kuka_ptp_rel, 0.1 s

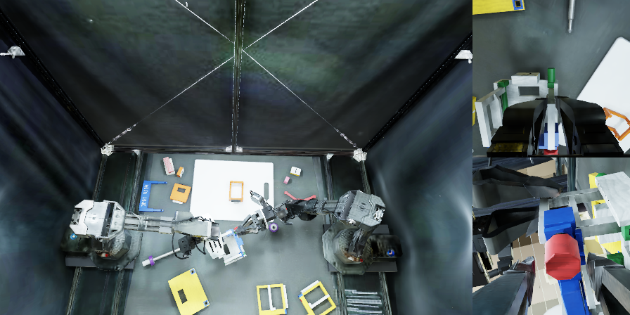R joints -28 13 47 -57 -65 124, 31 -24 148, -40 91 -14, -9 -19 -98, 32. L joints 0 9 9 3 67 154, 8 57 135, 4 -8 -100, 91 40 0, 9. Camera -177 10 1254, 42 -2 -91, 2 -100 3

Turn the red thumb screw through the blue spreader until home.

R: PTP_REL {A1 0.08, A2 -0.01, A3 0.06, A4 0.13, A5 -0.06, A6 -10.88}
L: PTP_REL {A1 -0.08, A2 -0.05, A3 -0.04, A4 0.00, A5 0.09, A6 -0.08}
L: GRIP(0.0)
